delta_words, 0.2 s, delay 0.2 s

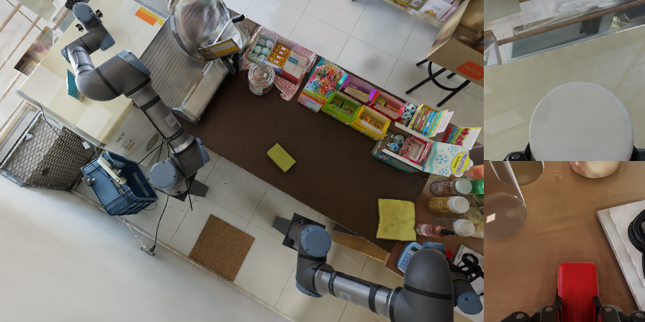R 938 1312 -234, 37 85 38, 71 0 -70, 28. L -779 1267 935, -37 82 44, 77 0 64, 71. Camera 1330, 0 99 16, 100 0 0

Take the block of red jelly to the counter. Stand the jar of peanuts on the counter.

R left 14 up 53 near 2 tipaway 0 close 28 L right 14 up 78 near 11 cw 1 close 41
